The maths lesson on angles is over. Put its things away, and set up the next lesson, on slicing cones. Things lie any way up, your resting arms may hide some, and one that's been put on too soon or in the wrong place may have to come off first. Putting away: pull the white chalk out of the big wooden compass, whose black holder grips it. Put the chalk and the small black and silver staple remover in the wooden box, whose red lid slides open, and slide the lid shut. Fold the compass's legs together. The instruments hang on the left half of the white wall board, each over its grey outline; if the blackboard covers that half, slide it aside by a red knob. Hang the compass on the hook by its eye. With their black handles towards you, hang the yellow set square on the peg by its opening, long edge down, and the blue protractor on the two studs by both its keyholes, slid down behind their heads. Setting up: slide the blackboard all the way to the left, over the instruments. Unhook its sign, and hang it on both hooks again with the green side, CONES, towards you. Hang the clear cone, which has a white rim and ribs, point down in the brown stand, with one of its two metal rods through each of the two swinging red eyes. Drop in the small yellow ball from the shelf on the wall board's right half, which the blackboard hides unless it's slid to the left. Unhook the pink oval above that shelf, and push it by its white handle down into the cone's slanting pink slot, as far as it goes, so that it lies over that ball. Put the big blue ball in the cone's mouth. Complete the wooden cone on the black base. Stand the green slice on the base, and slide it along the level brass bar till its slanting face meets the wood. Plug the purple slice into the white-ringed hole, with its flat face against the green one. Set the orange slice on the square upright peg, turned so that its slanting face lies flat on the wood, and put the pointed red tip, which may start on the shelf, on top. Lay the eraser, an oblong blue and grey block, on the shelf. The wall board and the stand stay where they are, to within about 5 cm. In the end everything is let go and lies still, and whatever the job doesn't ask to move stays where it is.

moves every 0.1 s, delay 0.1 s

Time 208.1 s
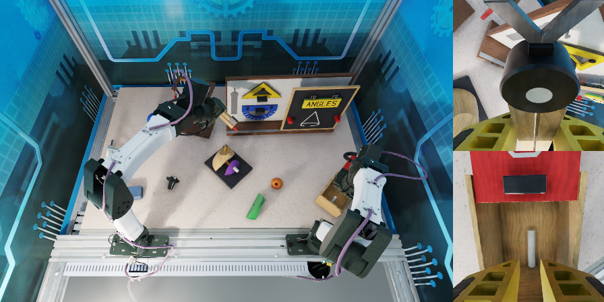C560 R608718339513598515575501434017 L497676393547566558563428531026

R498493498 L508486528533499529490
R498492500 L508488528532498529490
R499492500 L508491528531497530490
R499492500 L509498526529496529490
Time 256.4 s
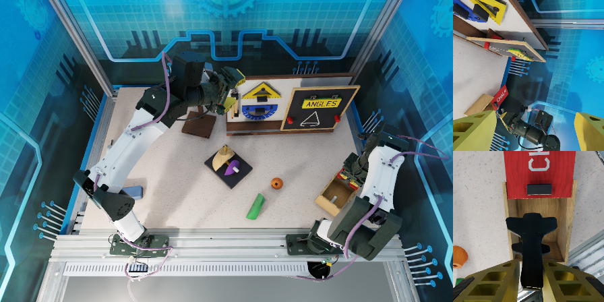C560 R607701342502600508575504434017 L513636381576542551534409524064

R496515483491497503500 L495498498
R495514482491497503500 L495498498
R493514482490497503500 L495498498
R493514481490497503500 L495498498
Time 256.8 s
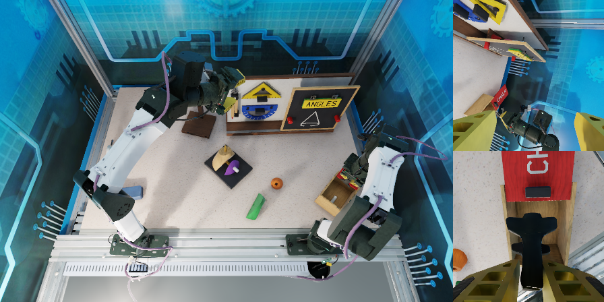C560 R608702343502600509574504433017 L513636381576542551534409524064

R493514481490497503500 L495498498
R493514481490496504500 L495497498
R493514481490496504500 L497498498
R493514481490496504500 L499499498
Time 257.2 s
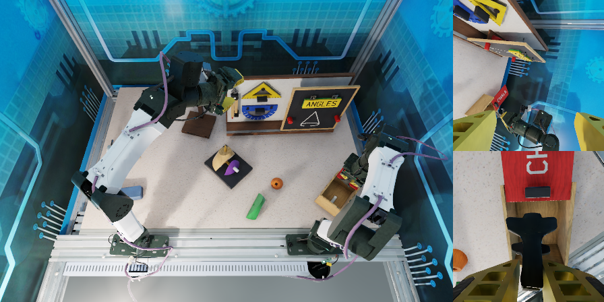C560 R608702343502600509574504433017 L512635381575541551534409524064

R493514481490496504500
R493514481490496504500
R494512484491496503500
R495508488493496502500
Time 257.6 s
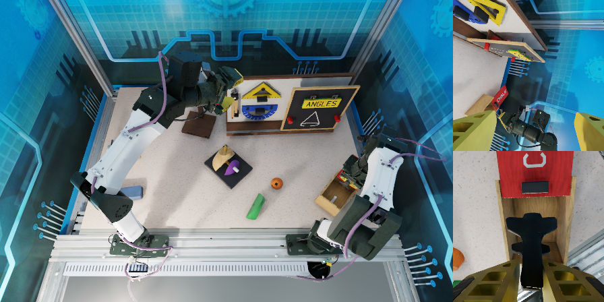C560 R607704341501600506574503433017 L511635380575541551534409523064

R496504491495497501500
R496502492496498501500
R496502492496498502500
R495502492496498502500
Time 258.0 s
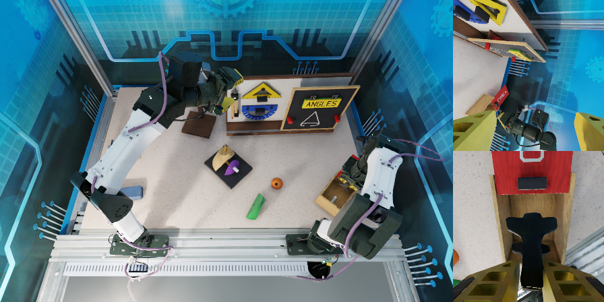C560 R607705340501600504575502434017 L511635380575541551534409524064

R495502493496498502500
R495502493496499502500
R495502492496499502500
R495502492496499502500
R495502492497499502500
R495502493497499502500
R495502493497499502500
R496501493497499502500
R496501493497499502500
R496501493497499502500
R495501493497498502500
R495501493497498502500
R495501494497499501500
R496501494497499501500
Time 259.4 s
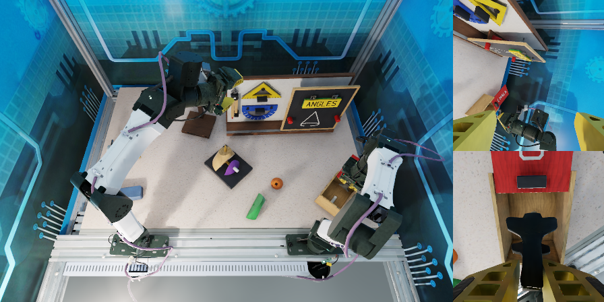C560 R607705340501600504575502434017 L511635380575541551534409524064

R496501494497499501500
R496501494497499501500
R496501494497499501500
R496501494497499501500
R496501494497499502500
R496501494497499502500
R495501494497499502500
R496501495497499501500
R496501495497499501500
R496501495497499501500
R496501495
R496501495
R497501495
R497501495
R497501496
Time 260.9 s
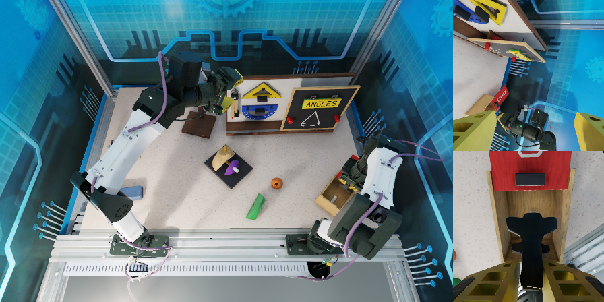C560 R607705339501600503575501434017 L511635380575541551534409524064

R497501496
R497501496
R497501496
R497501496
R497501496
R498501497
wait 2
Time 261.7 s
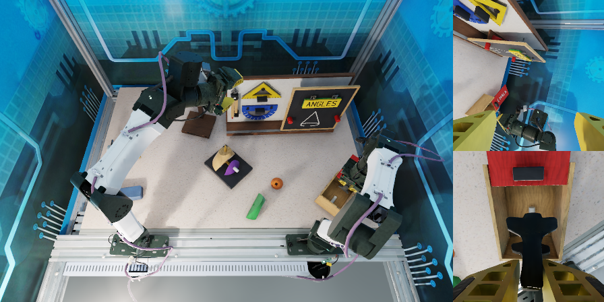C560 R607705338500600501575500434017 L511635380575541551534409524064

hold
R502505504502500499500
R505511507504500498500
R506522508504501498500
R508528511506501497500
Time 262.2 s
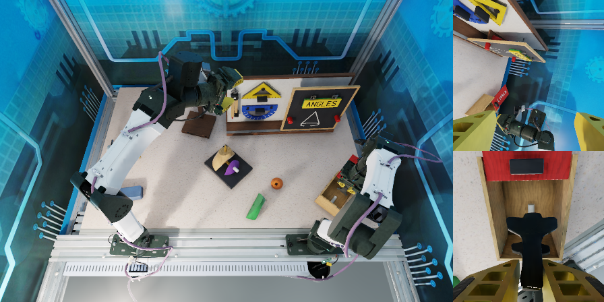C560 R606708337499600499575500434017 L511635380575541551534409524064

R508521512506500496500
R508519513506500496500
R509518513506500497500
R507520510505501498500
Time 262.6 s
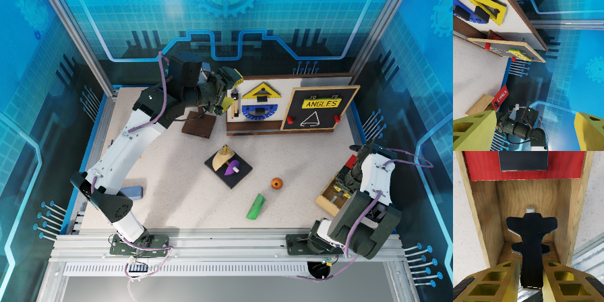C560 R606716336499600499575500434017 L511635380575541551534409524064

R507515510504501498500
R507512511505500497500
R507510511505500497500
R506510509504500498500
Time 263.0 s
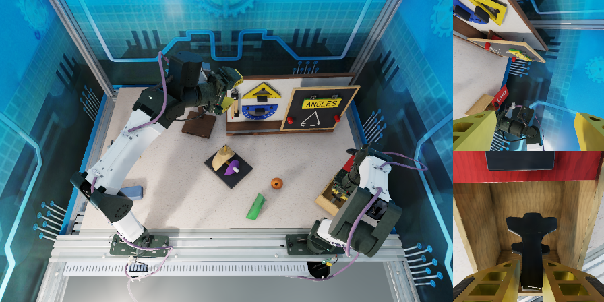C560 R606721336499600499575500434017 L511635380575541551534409524064

R505509509504500498500
R506507509504500498500
R505507508504501498500
R505507507503501499500
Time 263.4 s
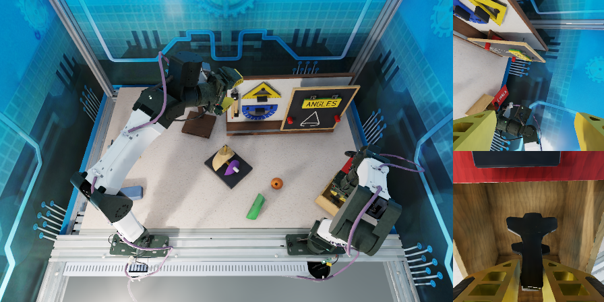C560 R605724336499600498575500434017 L511635380575541551534409524064

R504507507
R505505507503500499500
R505503508504500498500
R505501509504500498500
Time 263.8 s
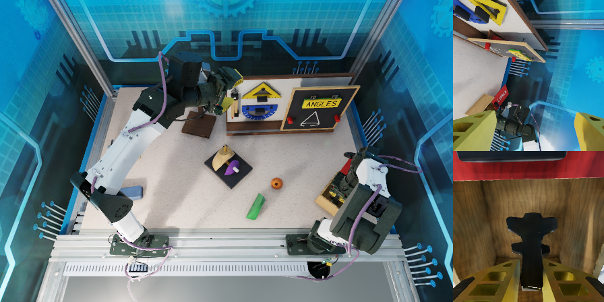C560 R605726335498600497575500434017 L511635380575541551534409524064

R505501508504500498500
R505500508504500498500
R505500508503500498500
R505500508503500498500
R505500508503501498500
R505500508504501498500
R505500508504501498500
R505500508504501498500
R505500507503501498500
R505500507503501498500
R505500507503501498500
R505500507503501498500
R505500507503501499500
R504500507503500499500
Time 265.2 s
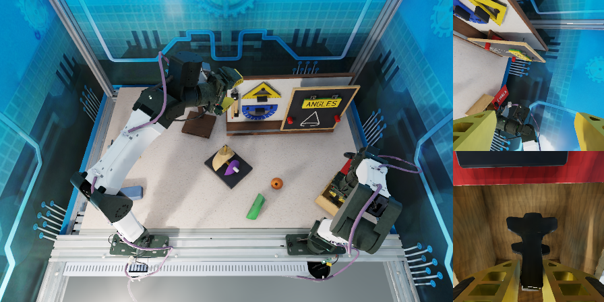C560 R606726336499600498575500434017 L511635380575541551534409524064

R503499506
R503499505
R503499504
R502499505
R502499505
R502499505
R502499504
R502499504
R501499502501500500514
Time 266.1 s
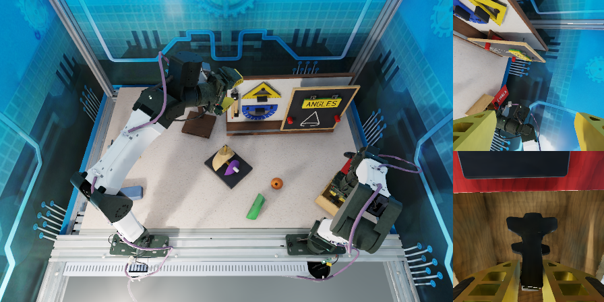C560 R606726336499600499575500434017 L511635380575541551534409524064

R499499500500500501507
R498490498
R497482496498500502500
R498474498499500501500
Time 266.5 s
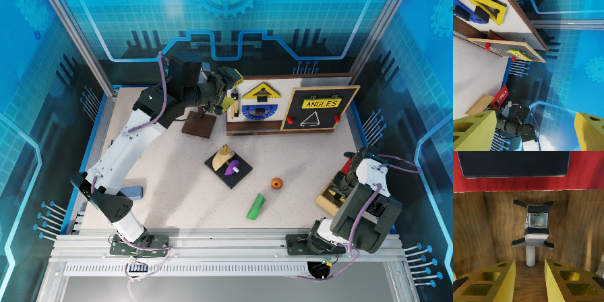C560 R606726336499600499575500434024 L511635380575541551534409524064

R500468502
R500469502
R498472498
R502470502500499501532
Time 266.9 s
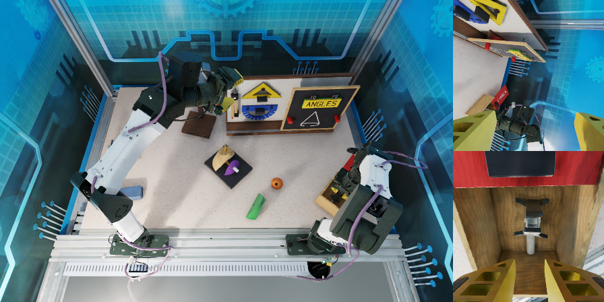C560 R606720337498600497575500434024 L511635380575541551534409524064

R508465509500499501532
R517458522502499500516
R522457528501498500500
R520463525501498500500
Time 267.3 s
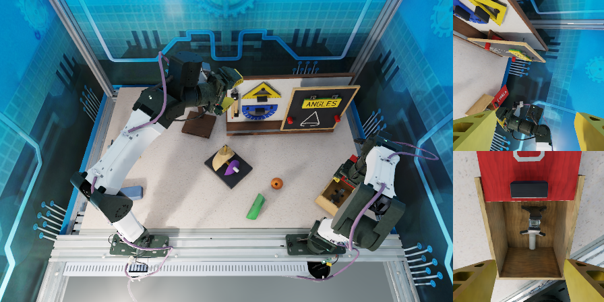C560 R610710342500600500576500435055 L511635380575541551534409524064

R516469520
R512478513501499500500
R511484512501499500500
R508489507
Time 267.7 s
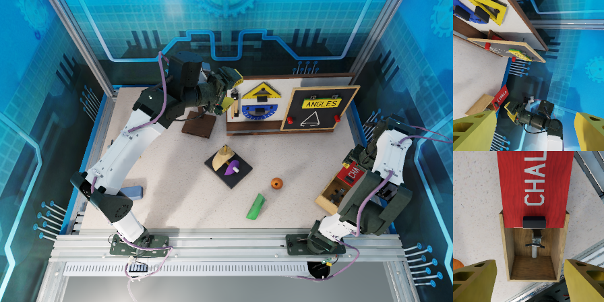C560 R615702351501600502576500435055 L511635380575541551534409524064

R505497503
R502502500
R502505499500500501500
R501508498
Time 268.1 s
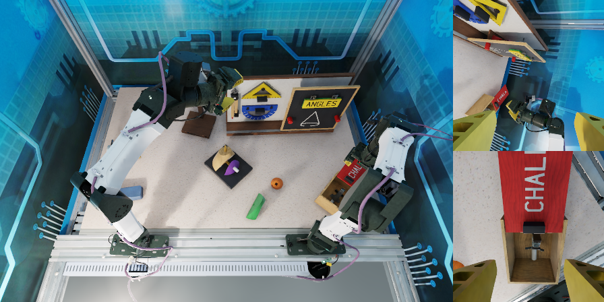C560 R616702352501600502576500436055 L511635380575541551534409524064

R502509499
R502508500500500501500
R503508501
R502509501
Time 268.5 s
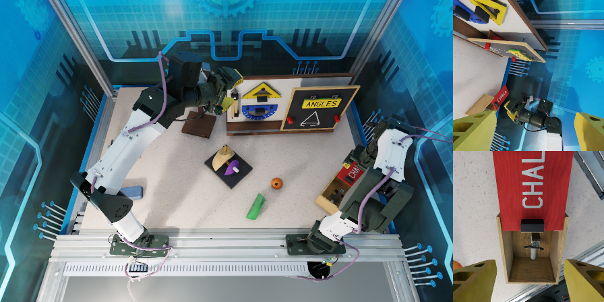C560 R616704350500600500576500435055 L511635380575541551534409524064

R502508501
R503504502
R504501503
R503500503
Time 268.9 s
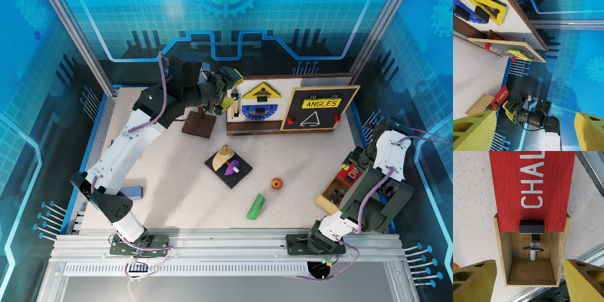C560 R616706350500600500576500435055 L511635380575541551534409524064

R503500502
R503500502
R502500502
R502500502
R502501502
R502500503
R502500502
R502500502
R502500502
R502500502
R502500502
R502500502
R501500502
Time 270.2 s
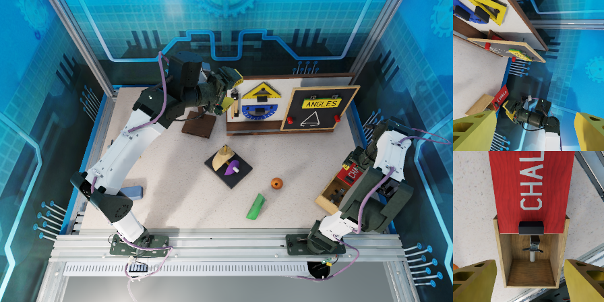C560 R616706350500600500576500435055 L511635380575541551534409524064

hold
hold
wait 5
R504507505502501499500
R508514509504501497500
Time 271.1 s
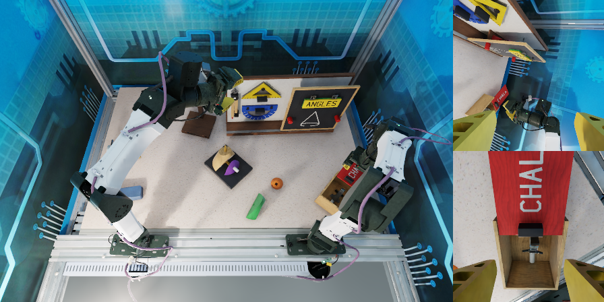C560 R617706350501600501576500435055 L511635380575541551534409524064

R507522507503502498500
R504525504
R503523502500502500500
R503517502
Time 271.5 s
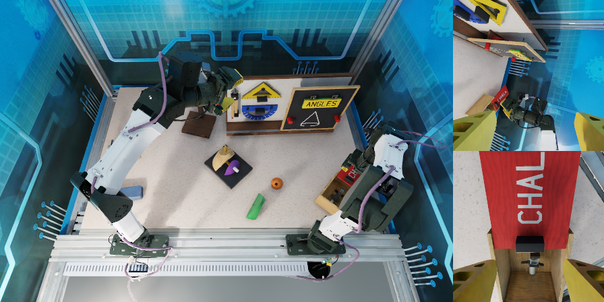C560 R618712351502600502576500435055 L511635380575541551534409524064

R503514502
R502512501
R501511500
R501509500
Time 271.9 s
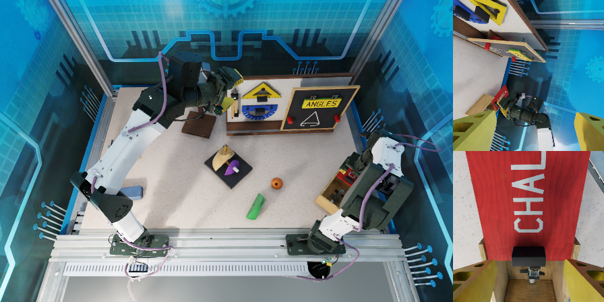C560 R618717351501600502576500435055 L511635380575541551534409524064

R501509500
R500509499499501500500
R499509499
R500506499
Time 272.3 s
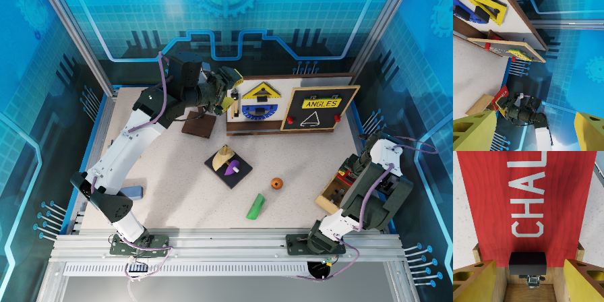C560 R618719351501600502576500435055 L511635380575541551534409524064

R500504500
R499503500
R499502500
R499502499
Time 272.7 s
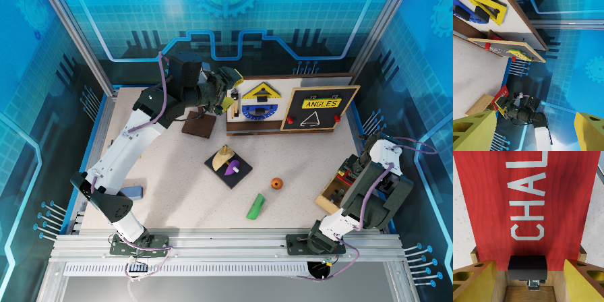C560 R618720351501600502576500435055 L511635380575541551534409524064

R499502499
R499502499
R499502499
R499502499
R499502500
hold
R499501500499501501495
R499500500500501501495
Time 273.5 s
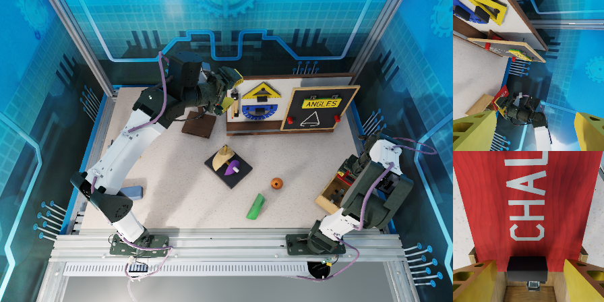C560 R618721351501600502576500435054 L511635380575541551534409524064

R499500500500501501491
R500499500500501500491
R500499500500501500491
R500499500500501500491
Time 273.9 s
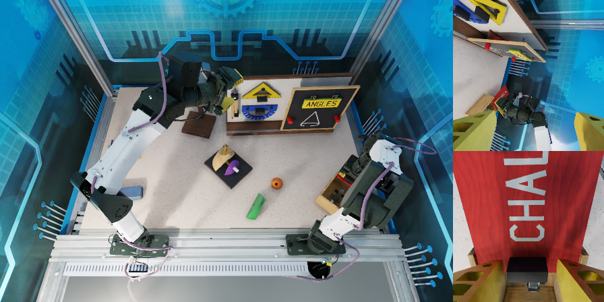C560 R618721351501600501576500435042 L511635380575541551534409524064

R500499500500501500491
R500499500500501500491
R500499500500501500491
R500499499500501500491
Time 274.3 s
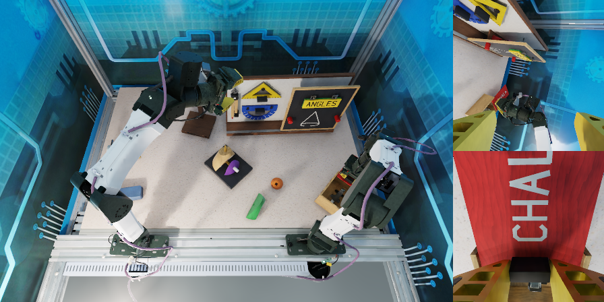C560 R617721351500600502576501435030 L511635380575541551534409524064

R500499499499501500495
R500499499499501500495
R500499499500501500495
R500499499500501500506
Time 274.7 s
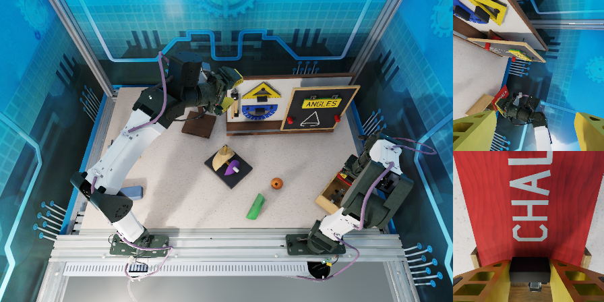C560 R617721351500600502576501435030 L511635380575541551534409524064

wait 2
R496497497500500499500
R491494495502500498500
R486495489501500499500
R483497483
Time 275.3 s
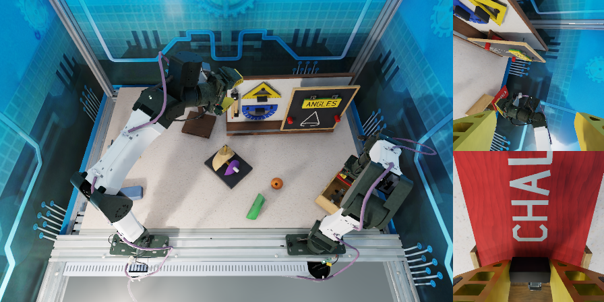C560 R617721350500600502575501434030 L511635380575541551534409524064

R481498480499500500500
R478499477497500501500
R479500477497500501500
R478501476497500501500
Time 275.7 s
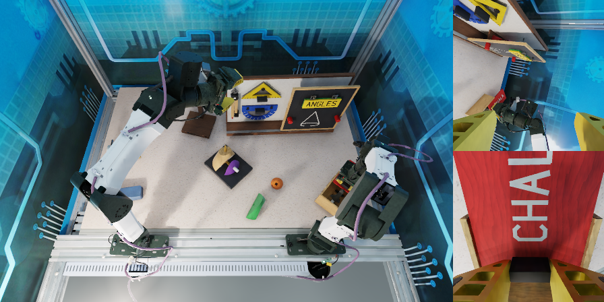C560 R612721344500600502575501434030 L511635380575541551534409524064

R478501475497500501500
R479501475497501501500
R480501477
R482501479498501501500
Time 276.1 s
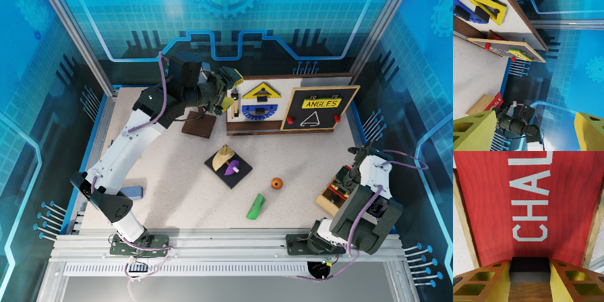C560 R607721339500600502575501434030 L511635380575541551534409524064

R485501482
R487501484
R488501486
R489501487
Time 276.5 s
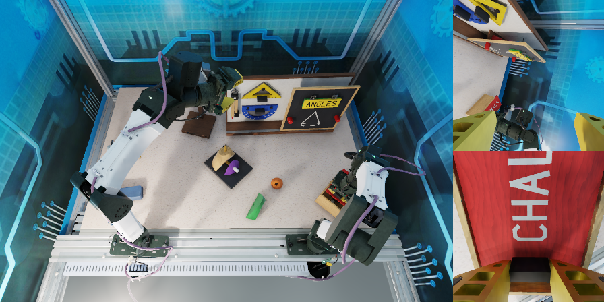C560 R604721335500600503574502433030 L511635380575541551534409524064

R489501487498499500500
R488501487
R489501487
R491501489
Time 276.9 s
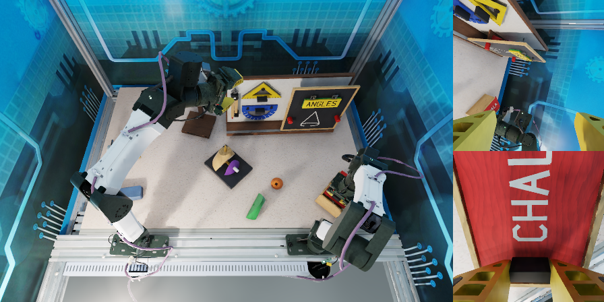C560 R602721333501600503574502433030 L511635380575541551534409524064

R492501490
R493501491
R493501492
R494501493
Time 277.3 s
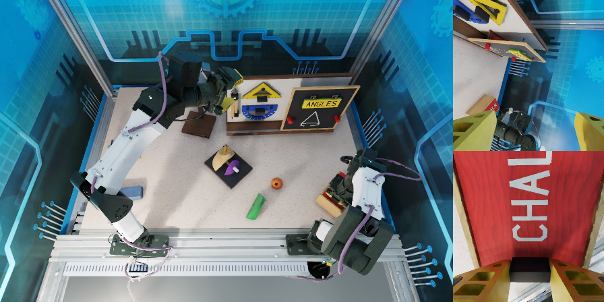C560 R601721332501600503574501433030 L511635380575541551534409524064

R494501493
R495501493
R495501493
R495501493
R495501493
R495501493
R495501494
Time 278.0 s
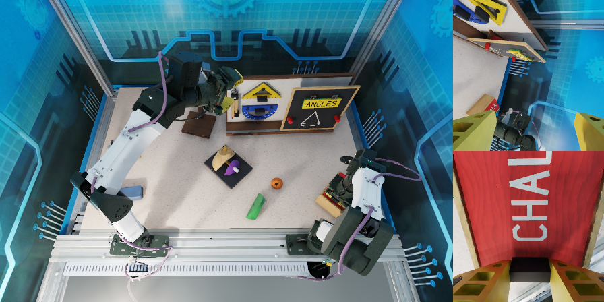C560 R601721332501600503574501432030 L511635380575541551534409524064

R496501495
R497501495
R497501495
R497501495
R497501495
R497501495
R497501496
R497501496
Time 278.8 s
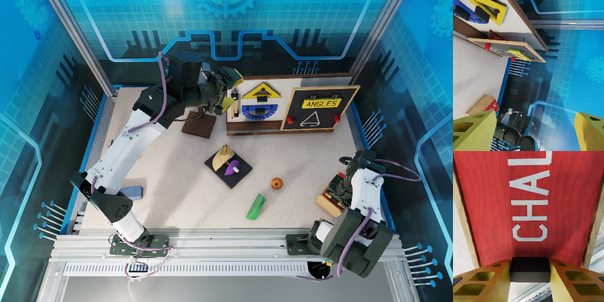C560 R600721331501600503574501432030 L511635380575541551534409524064

R497501496
R497501495
R496501494
R495501493
R494501492
R495501493
